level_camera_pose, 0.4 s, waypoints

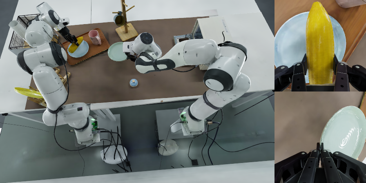R -81 924 637, -35 90 27, -66 -44 60, 4. L -527 993 818, 34 92 -18, 82 -38 -43, 47. Camera 1065, -1 93 37, 100 2 0
R480731409465590527434456560004 L368748455534592482582462457047

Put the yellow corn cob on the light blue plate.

R479731409465590527434456560000 L369751453533593482582463456008
